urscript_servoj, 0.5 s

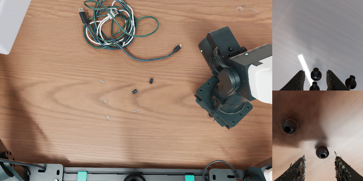R joints 25 80 33 -42 -1 71, 166 -173 32, -1 0 -100, -72 -70 1, 34. L joints 25 139 116 -60 0 0, 451 470 45, 12 6 -99, 43 -90 0, 28. Camera -8 -9 685, 32 2 -95, 3 -100 -1
servoj([0.4336, 1.3962, 0.5679, -0.7396, -0.0225, 1.2319]) # right
rq_move(161) # right
servoj([0.4358, 2.4283, 2.0250, -1.0458, 0.0071, -0.0030]) # left
rq_move(179) # left

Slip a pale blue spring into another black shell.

servoj([0.4323, 1.3736, 0.5501, -0.7346, -0.0195, 1.6964]) # right
rq_move(159) # right
servoj([0.4346, 2.3636, 2.0057, -1.0588, 0.0034, -0.0040]) # left
rq_move(178) # left
